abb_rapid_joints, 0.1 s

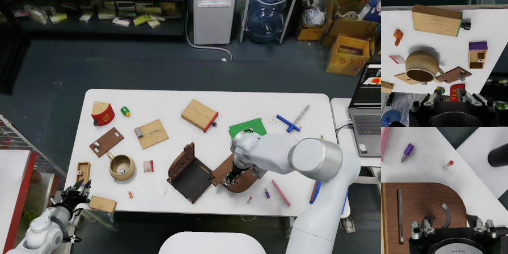R joints -131 -73 54 86 -64 33 15, 460 -143 67, -8 12 -99, -73 67 14, 65. L joints 131 -21 -66 -116 104 -7 8, 420 421 155, 79 -10 -60, 6 99 -8, 30. Camera 48 -13 1338, 46 3 -89, 3 -100 -2
T_ROB_R: MoveAbsJ [-130.9,-73.0,54.0,85.7,-63.8,32.6,14.8], vmax, fine, tool0;
T_ROB_R: g_MoveTo 65.0;
T_ROB_L: MoveAbsJ [131.2,-21.3,-65.6,-116.4,103.7,-7.1,8.0], vmax, fine, tool0;
T_ROB_L: g_MoveTo 29.7;

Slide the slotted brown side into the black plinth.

T_ROB_R: MoveAbsJ [-130.7,-73.5,54.0,85.0,-57.1,33.5,12.2], vmax, fine, tool0;
T_ROB_R: g_MoveTo 24.4;
T_ROB_L: MoveAbsJ [130.9,-25.2,-62.9,-117.2,98.4,-5.2,8.6], vmax, fine, tool0;
T_ROB_L: g_MoveTo 29.9;
